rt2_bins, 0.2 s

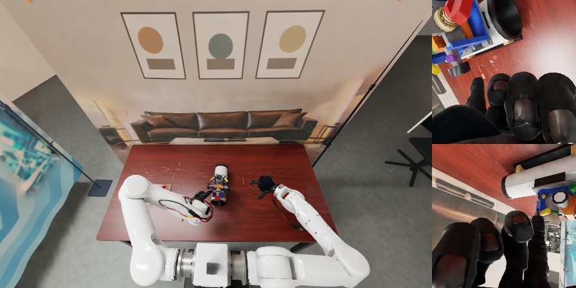R 413 -246 248, -13 39 -91, -94 -34 -1, 73, tips -77 -108 163, -51 -199 171, -30 -151 102, -14 -149 95, -2 -130 70. L 381 49 212, 56 -73 -40, 26 61 -75, 73, tips -57 112 204, -34 196 198, -1 133 118, 2 131 100, 14 126 83. Camera -71 -30 1282, 63 4 -77, 4 -100 -2

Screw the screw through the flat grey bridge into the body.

0 128 128 128 128 128 128 57 128 128 128 128 128 128 128 128 128 128 128 128 128 128 128 129 140 131 141 119 104 48 128 128 128 128 128 128 128 128 128 128 128 128 128 128 128
